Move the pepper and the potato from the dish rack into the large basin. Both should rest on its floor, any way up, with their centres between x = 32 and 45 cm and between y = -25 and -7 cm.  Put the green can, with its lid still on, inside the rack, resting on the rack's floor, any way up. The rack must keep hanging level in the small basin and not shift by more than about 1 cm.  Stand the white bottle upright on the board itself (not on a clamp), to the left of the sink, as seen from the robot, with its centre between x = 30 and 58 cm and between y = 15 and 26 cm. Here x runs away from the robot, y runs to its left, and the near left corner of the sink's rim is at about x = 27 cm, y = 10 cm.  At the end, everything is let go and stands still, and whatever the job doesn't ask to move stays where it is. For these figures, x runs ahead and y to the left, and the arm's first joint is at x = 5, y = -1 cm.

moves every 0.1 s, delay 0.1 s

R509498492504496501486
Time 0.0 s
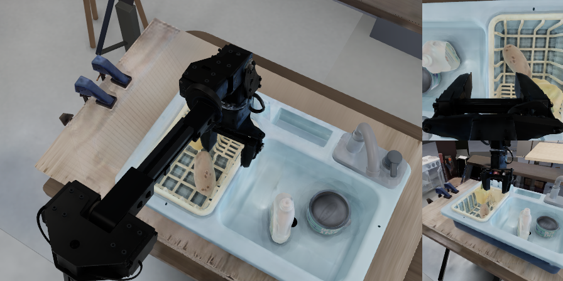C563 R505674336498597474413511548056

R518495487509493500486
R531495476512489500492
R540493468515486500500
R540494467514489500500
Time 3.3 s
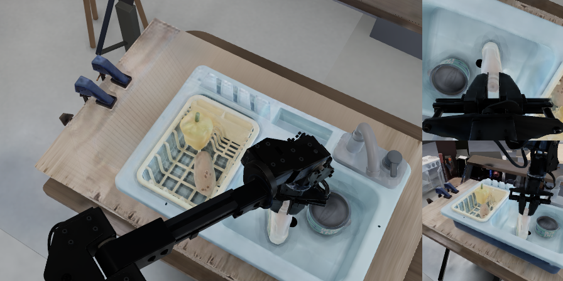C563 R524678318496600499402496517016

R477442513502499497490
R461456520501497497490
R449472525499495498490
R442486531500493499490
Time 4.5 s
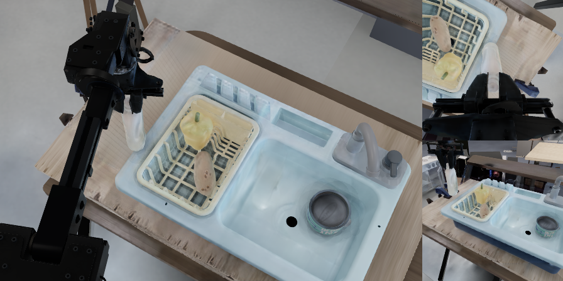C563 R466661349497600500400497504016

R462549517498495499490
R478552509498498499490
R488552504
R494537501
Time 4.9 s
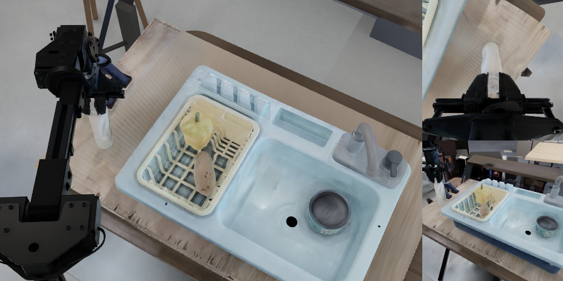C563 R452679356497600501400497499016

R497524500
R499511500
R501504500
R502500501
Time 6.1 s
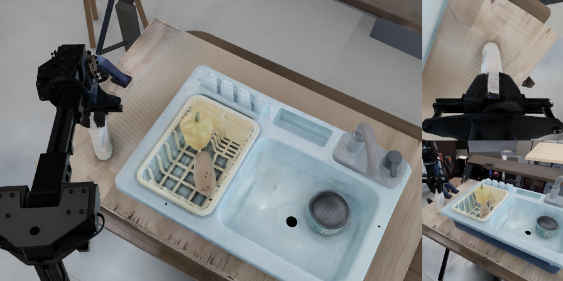C563 R451687356498600499400498499019

R501500500500500500520
hold
hold
hold
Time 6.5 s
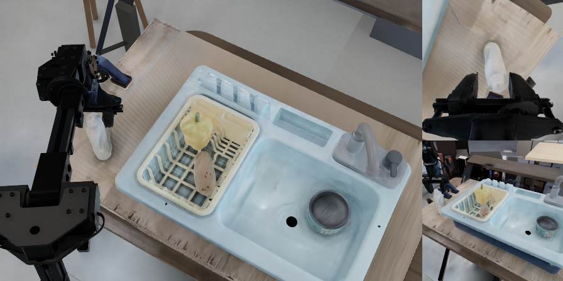C563 R451687356498600499400498499041

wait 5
R500483501
R501467501
R514458501501501500500
R526453500503501500500
R544468498502501501489
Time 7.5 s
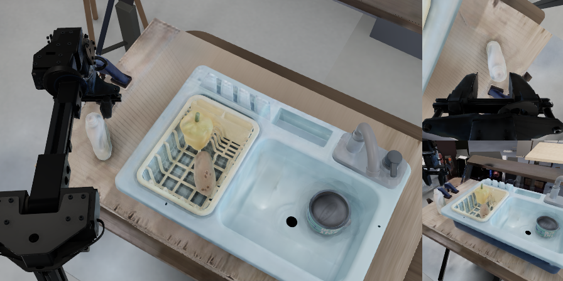C563 R453677356498600497400498500041

R557483497502502502489
R565496496500503501494
R569502495498503501500
R561503495498503501500
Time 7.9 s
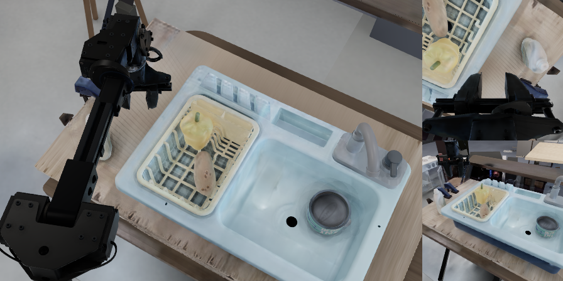C563 R474670355499600500400499498032

R553503495499504501500
R535511496
R520517497
R508512499
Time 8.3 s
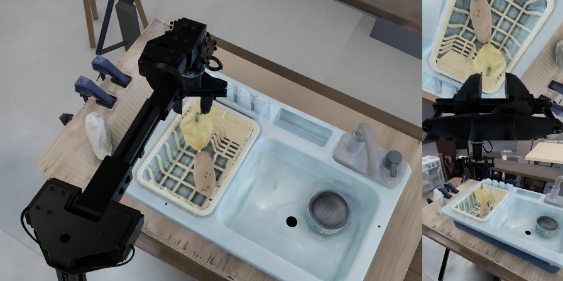C563 R492672354499600499400499501032

R502506499
R501502499
hold
hold
R500509500
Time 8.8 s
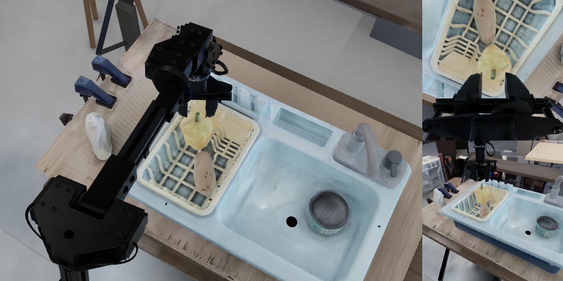C563 R493674354499600499400499502032

R500517499
R500517499
R500514499
R500507499500500500469
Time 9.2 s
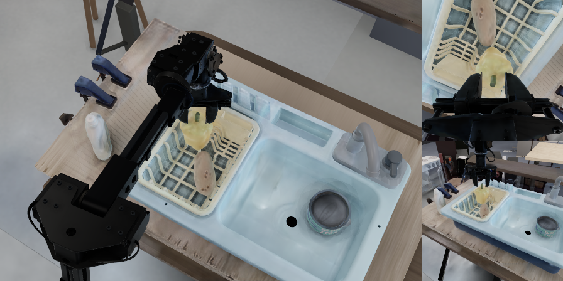C563 R493679354498600499400498501032

R500502499500500500469
R500500500500499501484
hold
hold
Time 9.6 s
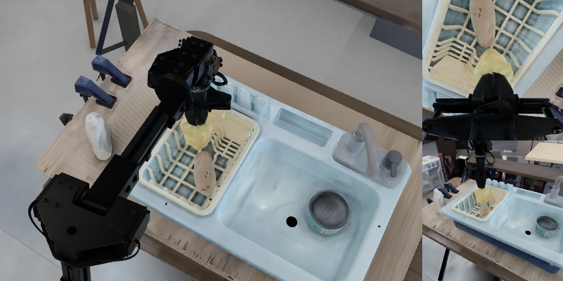C563 R492680354498600499400498501004

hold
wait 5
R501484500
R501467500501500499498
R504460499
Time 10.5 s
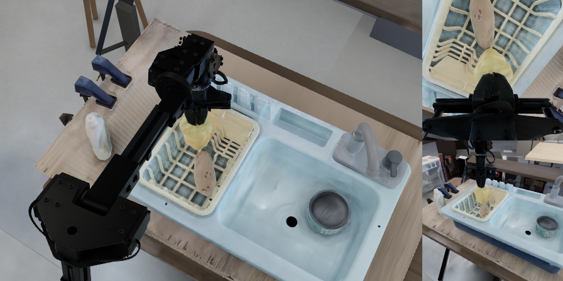C563 R493678354497600498400497501003

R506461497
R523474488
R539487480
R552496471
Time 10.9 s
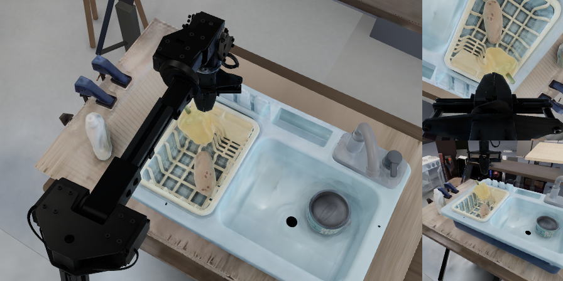C563 R498667351498600499400498498000

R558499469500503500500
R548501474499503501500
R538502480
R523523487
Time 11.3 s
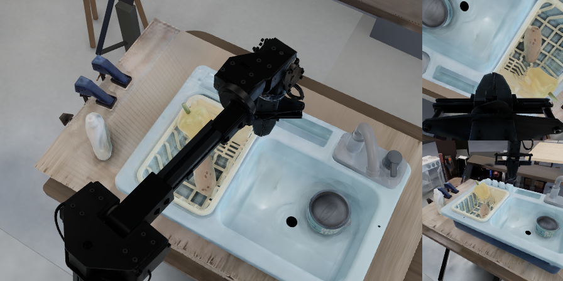C563 R518666341498600500400498499000

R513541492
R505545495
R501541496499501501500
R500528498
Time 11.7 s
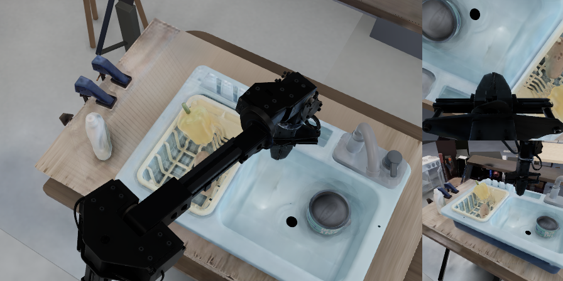C563 R523679338498600500400498500000

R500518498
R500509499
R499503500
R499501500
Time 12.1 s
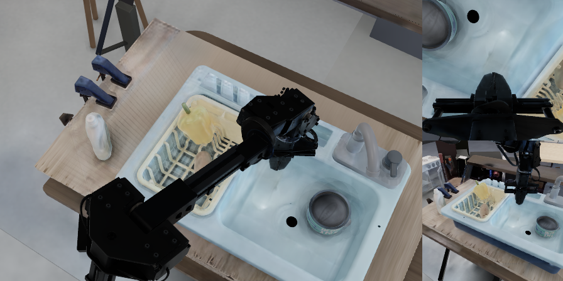C563 R524686337498600499400498501000

hold
R496482504501499500530
R492464507501499499530
R478455516495496493520
R464452524489493486500
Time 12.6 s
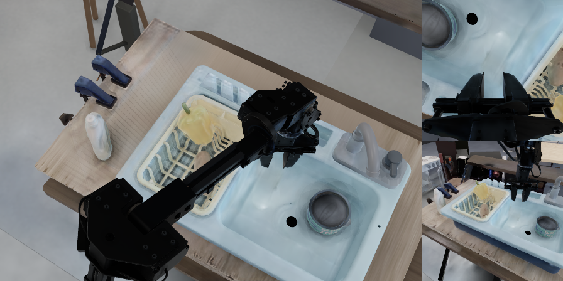C563 R522680337497600497400497501028

R446469537484489484500
R437487544483488485500
R433495545483488485500
R433501544481488485500
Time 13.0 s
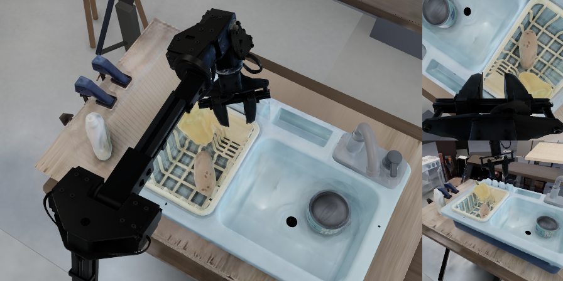C563 R505668349519595475402517490029

R443503536484489486500
R452507529486490488500
R475516512492495493500
R495524500500498498500
